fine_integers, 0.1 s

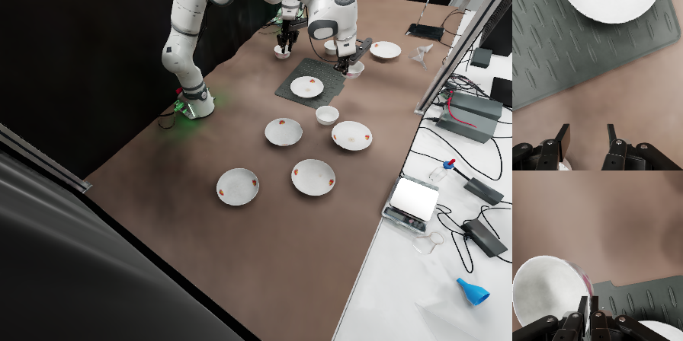R 603 -95 163, 12 30 -95, -27 -91 -32, 7. L 228 2 124, -1 -13 -99, -37 -92 13, 44. Camera 850 -1139 860, -36 42 -83, 83 55 -8
60292,-9511,16295,-27862,4102,-1043,657,22812,224,12413,29542,-5597,236,4396

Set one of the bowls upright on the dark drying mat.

61870,-7274,11903,-28026,4426,-1171,27,19137,3521,13437,31202,-6244,766,4444
